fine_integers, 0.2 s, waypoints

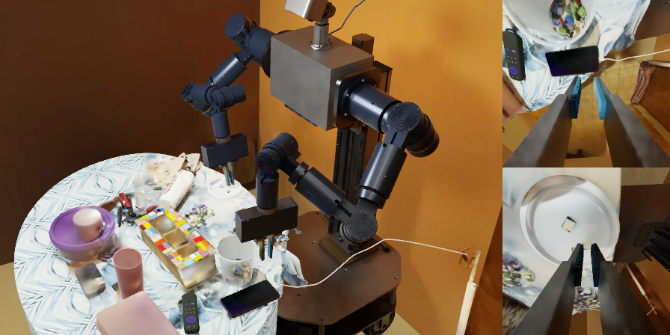R 223 -180 30, 0 24 -97, -100 3 0, 10. L 419 318 163, 0 0 -100, -98 18 0, 17. Camera 1127 1303 1279, -46 -69 -56, -83 56 0
22295,-17991,2988,-20654,21215,2524,980,41862,31845,16329,20173,-24083,29,1671

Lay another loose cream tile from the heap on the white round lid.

22287,-18562,1985,-20636,21236,2489,611,41863,31844,16327,20160,-24108,37,1630
